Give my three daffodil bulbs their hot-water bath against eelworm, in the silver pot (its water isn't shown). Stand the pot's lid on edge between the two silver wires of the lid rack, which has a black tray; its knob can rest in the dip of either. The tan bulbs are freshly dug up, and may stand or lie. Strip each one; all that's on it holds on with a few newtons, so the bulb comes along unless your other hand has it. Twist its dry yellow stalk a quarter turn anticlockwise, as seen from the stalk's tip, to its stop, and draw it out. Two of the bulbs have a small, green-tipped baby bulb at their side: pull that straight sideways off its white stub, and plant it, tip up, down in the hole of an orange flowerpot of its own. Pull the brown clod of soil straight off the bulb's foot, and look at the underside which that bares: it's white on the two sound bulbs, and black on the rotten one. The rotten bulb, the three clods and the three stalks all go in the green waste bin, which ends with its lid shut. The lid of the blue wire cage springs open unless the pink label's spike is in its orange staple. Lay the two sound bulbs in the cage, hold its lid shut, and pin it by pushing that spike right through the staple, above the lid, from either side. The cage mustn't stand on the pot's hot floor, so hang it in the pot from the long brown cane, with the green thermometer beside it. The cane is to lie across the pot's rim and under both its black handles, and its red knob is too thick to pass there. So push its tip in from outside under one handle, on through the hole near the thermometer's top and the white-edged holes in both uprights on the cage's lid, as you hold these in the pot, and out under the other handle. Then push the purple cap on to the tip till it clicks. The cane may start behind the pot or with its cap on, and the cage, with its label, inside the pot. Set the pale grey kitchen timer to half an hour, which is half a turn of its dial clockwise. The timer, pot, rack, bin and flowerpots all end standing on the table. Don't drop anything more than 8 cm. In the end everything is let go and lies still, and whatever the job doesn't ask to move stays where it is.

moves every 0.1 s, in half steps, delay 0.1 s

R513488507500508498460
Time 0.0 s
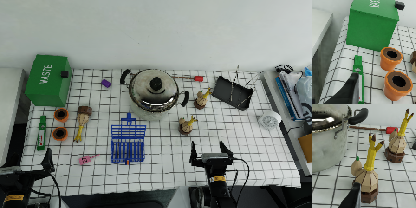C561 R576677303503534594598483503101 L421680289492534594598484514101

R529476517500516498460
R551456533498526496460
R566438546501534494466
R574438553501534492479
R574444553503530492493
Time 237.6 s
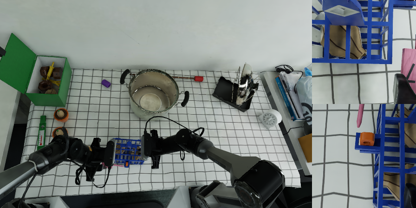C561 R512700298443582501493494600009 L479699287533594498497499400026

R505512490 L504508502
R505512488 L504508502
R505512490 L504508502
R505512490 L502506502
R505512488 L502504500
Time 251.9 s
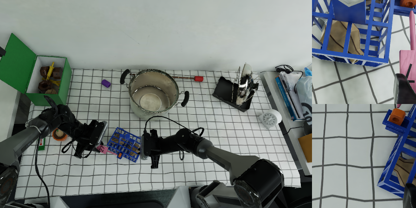C561 R511700298443582501494494600009 L474699302545588482471495404025

R507508493 L504498502
R507508493
R507508493
R507508493
R507508493
R507508491
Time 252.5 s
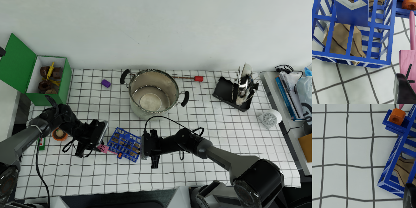C561 R511700298443582501494494600009 L474699302545587482471495404025

R507508493
R507508493
R507508493
R507508493
R507508493
R507508493
R507508493
R507508493 L502500498
R507508491 L506500499
R507508491 L510500497
R507508493 L512500497
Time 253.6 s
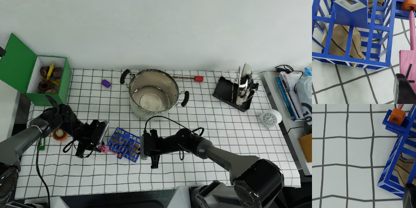C561 R511700298443582501494494600009 L475699302545587481471494405025

R507508493 L516502497
R507508493 L518502500
R507508493 L522500496
R507508493 L524500496
R507508493 L518500496
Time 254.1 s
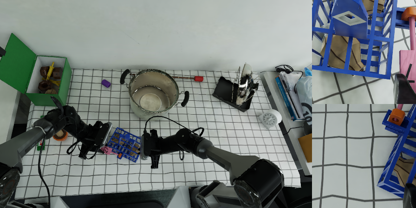C561 R511700298443582501494494600009 L478699301544588481471494404025

R507508493 L518500498
R507508493 L518500498
R507508493 L518500496
R507508493 L516500497
R507508493 L514500497
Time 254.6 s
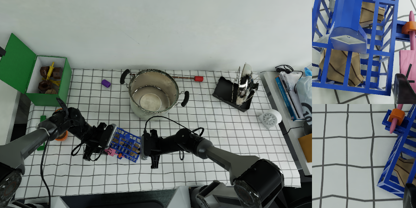C561 R511700298443582501494494600009 L482699300544588481471494405025

R507508491 L516500497
R507508491 L512500499
R507508493 L508500501
R507508493 L504500502
R507508493
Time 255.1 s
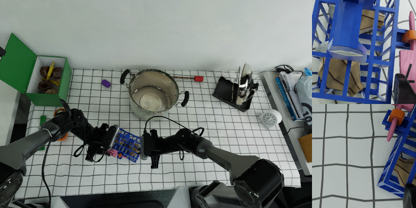C561 R511700298443582501494494600009 L483699299544588481471494405025

R507508493
R507508493
R507508491
R507508493
R507508493
R507508493
R507508493
R507508493
R507508493
R507508491
R507508491
R507508493
R507508493
R507508493
R507508493
R507508493
R507508493
R507508491
R507508491 L500500500500498500514
R507508491 L500500500500498500511
R507508493 L500500498500500500508
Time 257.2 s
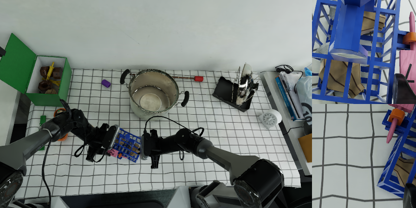C561 R511700298443582501494494600009 L484699300545588482472495404031

R507508493 L499498494
R507508493 L499500492
R507508493 L499500494
R505502494 L490486497
R502498496 L482474500
R502480498 L471452508500500500500
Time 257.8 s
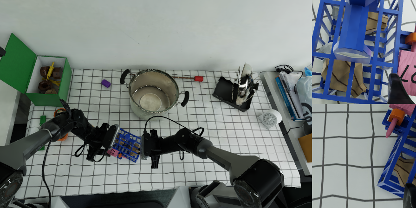C561 R512700298443582501494495600009 L484699299545587482472494404035

R500462498 L462436521
R502444500 L465430537504488496509
R497428508 L467430551505480492509
R495422532512500505529 L470434564507470489505
R497424552518502506529 L474438570507466485500
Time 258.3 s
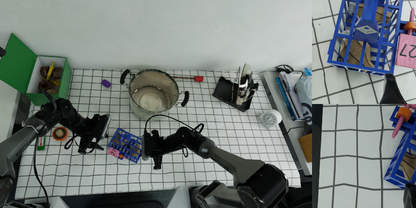C561 R514697296448585496491499600015 L477687305549586486478496402043

R497436552518502506515 L483450557507472487500
R502440566522502504500 L483450557505472486500
R507438579526502502500 L479448560505470484500
R509440581526502502500 L477448558505470486500
R513442583524502500500 L473450556505472486500
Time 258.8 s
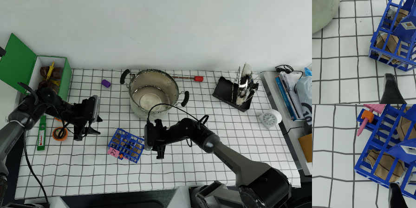C561 R516690306450587505491489599037 L472679317558582500499500400043

R517442586524502500500 L469450555505472486500
R518442592524502498500 L465450557505472486500
R512450569520500500500 L474462542505478490500
R514448569520498498500 L472462540503478490500
R518444574520498496500 L466462543503476488500
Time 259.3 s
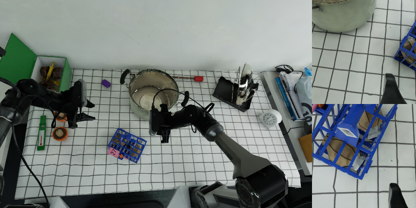C561 R521685321454588515492479597037 L466671327563577513517502401043

R523438586523500494500 L457454552503472486500
R516446568520500498500 L468464541503480490500
R516448568518500498500 L466468539501480490500
R518446574518500496500 L460470541499476488500
R523438586521500492500 L450466548499472488500
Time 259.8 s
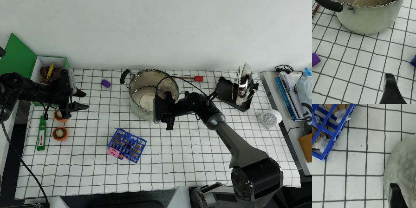C561 R526680334459589522489471595037 L458664335565572524532503405043

R518444568516500495500 L460472539501478490500
R520448568514502495500 L459474537501478490500
R522448574515502493500 L454472538501476488500
R526446587517504491500 L444468545501472486500
R520450566514504495500 L457476536501480490500
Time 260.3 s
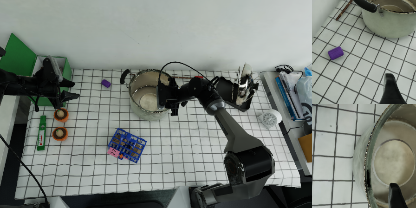C561 R531676349467590528485466593037 L448659343565567537549500413043

R522454566514506495500 L455476534501480488500
R526456573513506493500 L449474534501478486500
R531456585513508491500 L439470537501472484500
R524456566512506495500 L453476530501480488500
R529462563510508495500 L453478528501480488500
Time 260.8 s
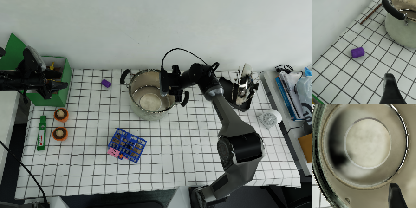C561 R536675362475591532484464592037 L439655348564562546561496421043

R534468569510510495500 L445476529501478486500
R541470580513512493500 L435472532501474484500
R533468561512510495500 L452478524503480486500
R535472557510510495500 L450480522503480486500
R541476560510510495500 L444480523503478484500
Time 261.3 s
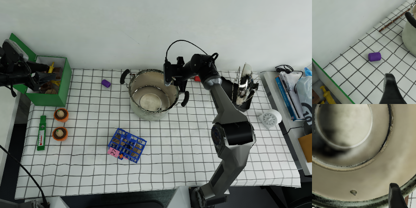C561 R543677374483592534486463592037 L429651352562556555571491430043

R550482571511512493500 L429478526504474482500
R539478554510510497500 L446482521503480486500
R544480550508510497500 L444484521503480486500
R548484550508510495500 L438484521503478484500
R557490557509510493500 L426484524504474482500
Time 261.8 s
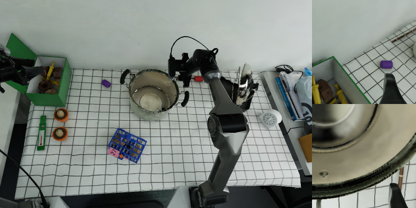C561 R552682384490593535489464593037 L418649355559550564578485440043

R544484544510510495500 L442486519503480488500
R549486540508508495500 L440490519505480488500
R552488543508508495500 L432492520505476486500
R562494550509510493500 L420494521505472484500
R549486536508508495500 L436494518503478490500
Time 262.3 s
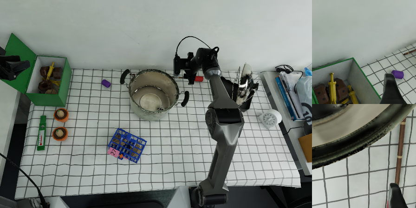C561 R562689392498594534491466594037 L406648358554543572584477451043

R551490533509506493500 L434500516503476490500
R555494533509504493500 L430502516503476488500
R565500538509504493500 L416506517503470486500
R549490532508504495500 L435506512501476488500
R550490528508504495500 L435512510501478488500
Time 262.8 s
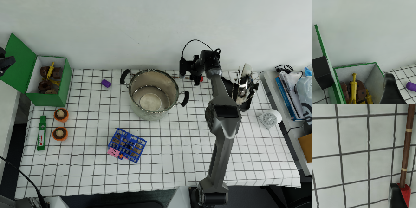C561 R574698396505595531493469595037 L394649360545538581588471464043

R546490526509502493500 L437514508499478488500
R548490526509502493500 L435518508499478488500
R544488526508502495500 L439516507499478490500
R536478525510502497500 L451514506499482492500
R528472525512500497500 L459512504499486494500
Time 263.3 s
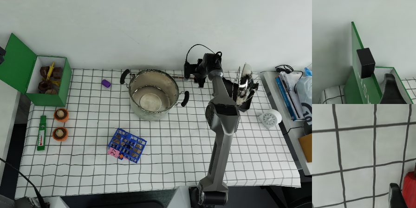C561 R583706398510595528492472596037 L384652361538535586590464475043

R524470522512500497500 L466512503499488494500
R520468524512500497500 L468512501501488494500
R518466524512500499500 L470508501500490496500
R518464524512500499500 L472508502500490496500
R518464524512500499500 L472510502498490496500
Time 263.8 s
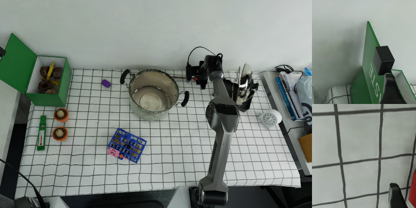C561 R587709398512596527492474596037 L379654361534534587590461480043

R518464522512500499500 L472510502498490496500
R514462521512500499500 L476508502500492498500
R510458521512502499500 L482504502500494498500
R506454521514502499500 L486502501
R504452520514502501500 L488502501
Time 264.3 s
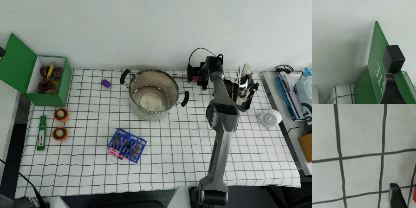C561 R589711398513596526491475596037 L377656361532534588590459483043

R502452520514500501500 L488502501
R504452520514500501500 L486502501
R502456518512502501500 L488502501
R501462516510502501500 L492500501
R499476510506500501500
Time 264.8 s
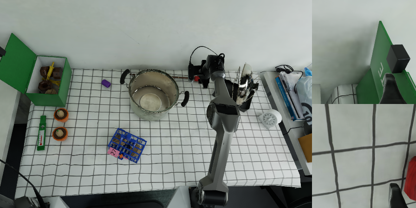C561 R590708400513595530491471595037 L376656361531534589590459484043

R500490502
hold
hold
hold
hold
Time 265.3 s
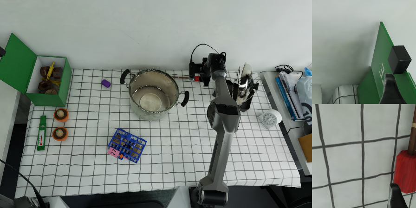C561 R590705401513594532491469595037 L375656361531534589590459485043

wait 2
R500510502 L505502508
R501520506 L508506519
R505536512 L513510533
R507554515 L520514546
R507558515 L523514552
R507554515 L523514552500500500500
R505542512 L520512546
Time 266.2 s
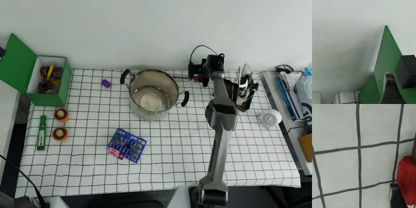C561 R591711404513594532491469595037 L377658368530534589590459486043

R505534510500502500500 L517510538
R503528508 L514506527
R501524506 L512504519
R502520504 L511502511
R502516504 L509500507
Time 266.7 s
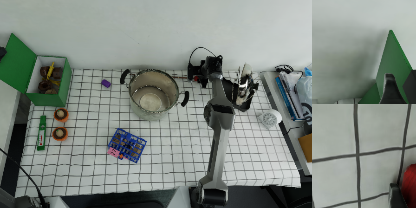C561 R591715405513594531491470595037 L378660374529535589590459486043

R502514504 L510500505500500502480
R502514504 L510500503500500502480
R502512502 L510498503500502502490
R502506502 L508500501
R502506500 L506500501
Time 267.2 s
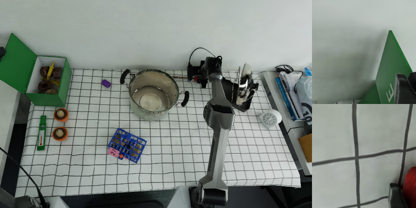C561 R591716405513594532492469595037 L379661375529535589590459487024

R500506500 L506498499
R500506498500500500464 L514496499499500508500
R500506498498500500464 L522494500498500518500
R500504496498500500472 L538490499499500530500
R500504496498500500472 L548486500500502542500
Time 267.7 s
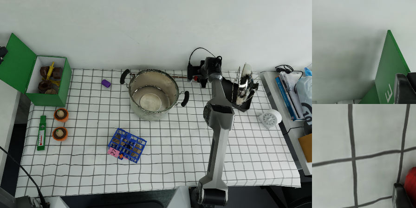C561 R591716406513594533492468594030 L381660376527536589592463488024

R500504496498500500472 L556488499500502548500
R500504496 L558490499498502550500
R500504496 L558496499497500552500
R500504496 L556500499497500552500
R498504496 L552504499499500552500
